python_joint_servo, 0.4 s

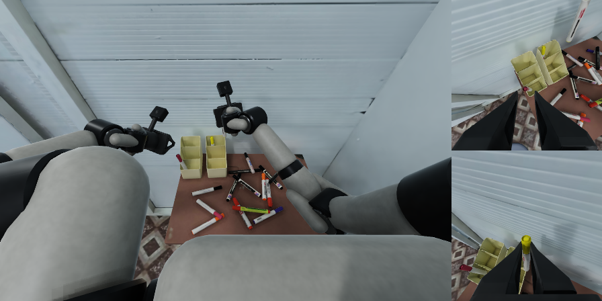R joints -15 -1 -31 -104 18 49 19, 636 76 279, 84 33 -42, 39 -92 4, 14. L joints -12 83 -19 -126 71 30 1, 521 268 224, 64 -30 -71, -43 -90 0, 29. Torso joints 692. Base. Camera 63 58 654, 70 0 -72, 0 -100 0
right.servo_j([-0.263, -0.021, -0.549, -1.818, 0.315, 0.856, 0.338])
right.gripper.move(0.014)
left.servo_j([-0.217, 1.457, -0.334, -2.206, 1.245, 0.525, 0.022])
left.gripper.move(0.029)
torso.move(0.692)
base.move(0.000, 0.000, 0.000)

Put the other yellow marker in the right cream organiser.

right.servo_j([-0.175, -0.114, -0.536, -1.782, 0.215, 0.761, 0.337])
right.gripper.move(0.000)
left.servo_j([-0.217, 1.460, -0.334, -2.209, 1.248, 0.525, 0.022])
left.gripper.move(0.030)
